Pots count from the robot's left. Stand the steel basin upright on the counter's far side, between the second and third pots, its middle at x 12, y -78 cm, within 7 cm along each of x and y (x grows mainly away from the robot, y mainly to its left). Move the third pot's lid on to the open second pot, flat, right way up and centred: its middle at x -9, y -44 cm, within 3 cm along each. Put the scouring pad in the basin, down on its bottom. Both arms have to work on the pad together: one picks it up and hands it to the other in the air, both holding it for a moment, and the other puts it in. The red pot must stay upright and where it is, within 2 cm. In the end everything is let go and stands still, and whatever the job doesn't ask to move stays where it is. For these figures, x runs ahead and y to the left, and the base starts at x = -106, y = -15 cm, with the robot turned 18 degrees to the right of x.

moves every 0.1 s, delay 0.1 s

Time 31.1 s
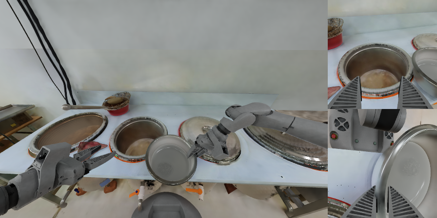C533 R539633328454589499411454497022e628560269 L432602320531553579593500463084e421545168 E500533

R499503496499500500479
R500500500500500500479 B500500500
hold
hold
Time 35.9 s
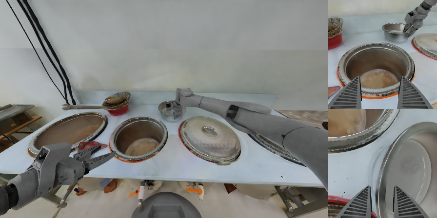C533 R525633424496589545492454589047e576561315 L432602319531553579593500463084e421545168 E500533

R504470484500500501500
R515469479499502504496
R526472475498504507500e545485490
R542486472497507511500e557493478
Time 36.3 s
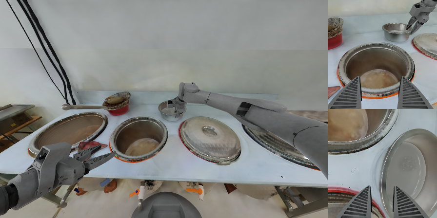C533 R529621414491590543497456590043e589558311 L432602319531553579593500463084e421545168 E500533

R555493473497509514500
R565506469494510516500
R567515465493510517500
R568518465493510517500
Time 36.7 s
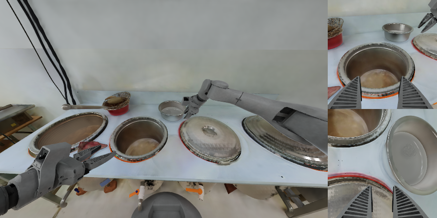C533 R547617406477588541516462591043e608558300 L432602319531553579593500463084e421545168 E500533

R568519463492510517500
R568519464492510517500
R570518465493511517500
R569516465493511517500
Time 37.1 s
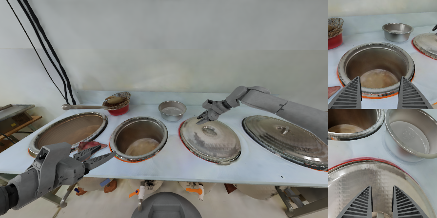C533 R571621393459583537536477590043e625558279 L432602319531553579593500463084e421545168 E500533

R570515465493510517500
R562512470494509515500
R555511474495509513500
R537509480496506509500e501506486
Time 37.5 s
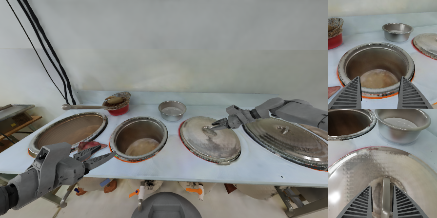C533 R598625380443574537553497585043e632554264 L432602319531553579593500463084e421545168 E500533

R525507486498504505500e499508492
R509513487497501503500
R501511491
R499502499
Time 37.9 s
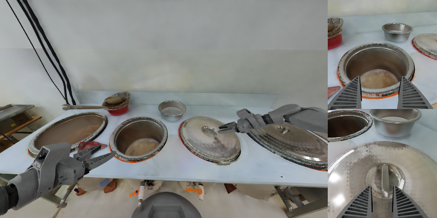C533 R605627376441572537555502583043e632555261 L432602319531553579593500463084e421545168 E500533

hold
hold
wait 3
R498501502
R496503504
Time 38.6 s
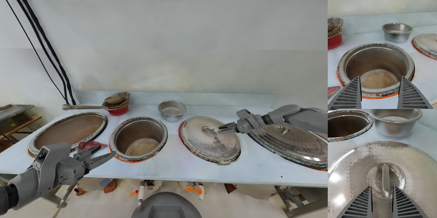C533 R604627376441572537555502584043e631556262 L432602319531553579593500463084e421545168 E500533

R491506509
R489510513
R485513516
R484515517
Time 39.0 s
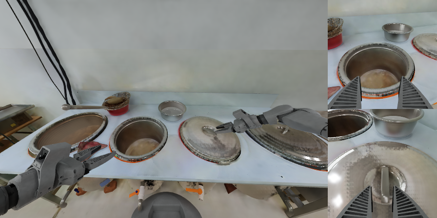C533 R600631380441572537555501584043e629560265 L432602319531553579593500463084e421545168 E500533

R484515516
R484515514e489518510
R487513510e490515507
R488514505
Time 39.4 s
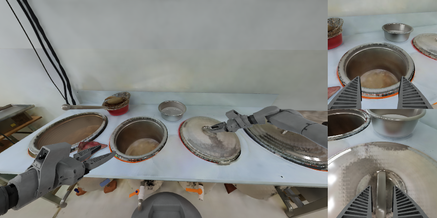C533 R595636386441572538555501584043e625566270 L432602319531553579593500463084e421545168 E500533

R492512502
R495508502
R498506501500501499460
R499504501500501499460
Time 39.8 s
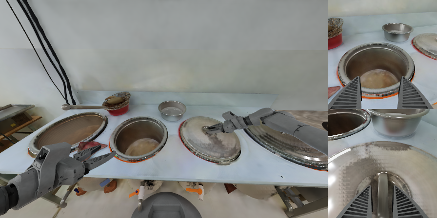C533 R592639387441571538555501584033e624568271 L432602319531553579593500463084e421545168 E500533

R499503499500500500478
R501503499500500500480
R501502499499500500480
R501502499499500500480
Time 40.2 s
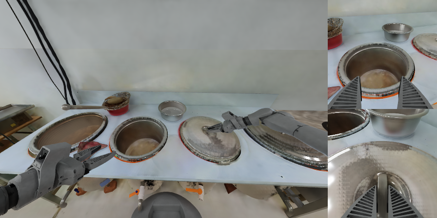C533 R592639388441571538555500584021e624568271 L432602319531553579593500463084e421545168 E500533

R500503498
R500503498
R500502499
R500502499
R500502498
R501502498
R501502499
R501502499
R501502499
R500499499
R500497499
R500488498
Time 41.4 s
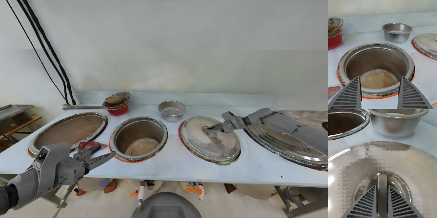C533 R592639388441572538555501584021e624568271 L432602320531553579593500463084e421545168 E500533

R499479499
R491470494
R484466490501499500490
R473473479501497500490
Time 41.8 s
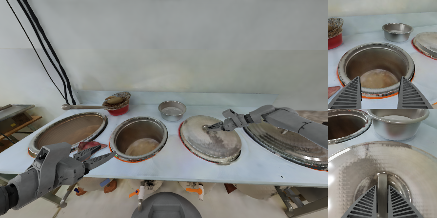C533 R589630384441572537555502584021e627563267 L432602319531553579593500463084e421545168 E500533

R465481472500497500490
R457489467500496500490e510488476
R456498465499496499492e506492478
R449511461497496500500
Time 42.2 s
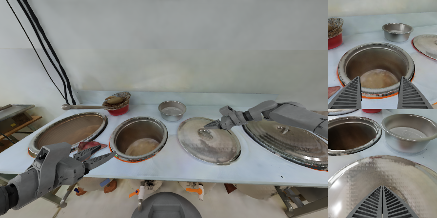C533 R572623375439571536551500586000e631557260 L432602319531553579593500463084e421545168 E500533

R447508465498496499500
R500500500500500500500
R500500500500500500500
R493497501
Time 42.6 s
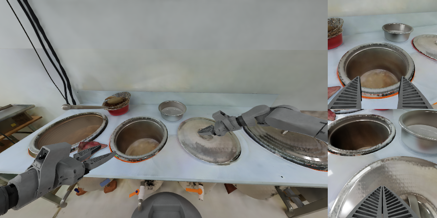C533 R565626369440572534550502586000e632556257 L432602319531553579593500463084e421545168 E500533

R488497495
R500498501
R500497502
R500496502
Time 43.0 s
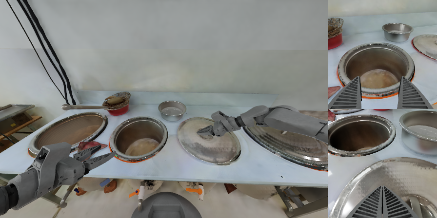C533 R562626367439572533549502587000e632556257 L432602319531553579593500463084e421545168 E500533

R499496502
R499497501
hold
hold
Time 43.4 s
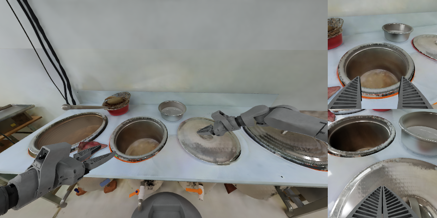C533 R562625368439572533549502587000e632556257 L432602319531553579593500463084e421545168 E500533

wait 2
R505500501500500500540
R511500502500500500540
R524501504500501500531
R534501506500501500508e498507495
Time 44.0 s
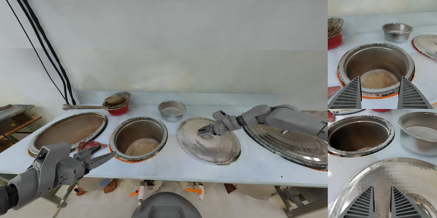C533 R564625368439572533549502587038e632556257 L432602319531553579593500463084e421545168 E500533

R543502507501501499500e497513496
R545508503499502501500
R543509502
R539503506
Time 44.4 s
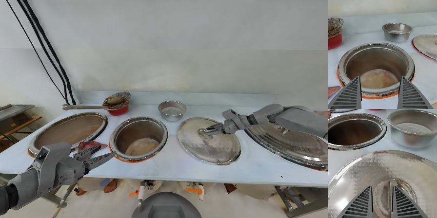C533 R584626371440572534551502586042e631559256 L432602319531553579593500463084e421545168 E500533

R527499507501501500500e493517504
R517498506e493517503
R505504499
R502504498
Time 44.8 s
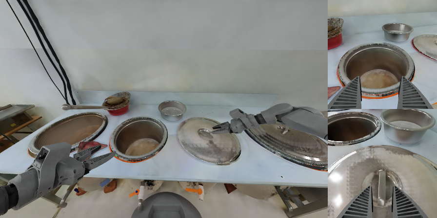C533 R591625373440572535552501586042e630563257 L432602319531553579593500463084e421545168 E500533

hold
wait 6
R498503501
R496506503
R492513505500501500500
